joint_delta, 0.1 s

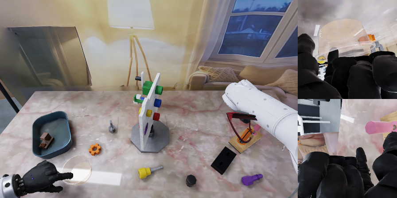R joints -24 -54 9 -45 -65 14 56, 565 -502 154, -36 -34 -87, -70 72 0, 36, tips -20 -127 181, -17 -176 185, -18 -134 104, -4 -136 98, 14 -135 95. L joints 71 -19 -15 -71 66 -17 66, 303 311 45, -21 -63 -75, 81 -54 23, 31, tips 8 133 195, 9 175 184, 1 131 108, 14 131 99, 30 132 94. Camera 91 -13 720, 71 0 -71, 1 -100 0

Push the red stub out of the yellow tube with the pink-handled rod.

R500500500500500500500502t500500500i501501500 L500500500500500500500499
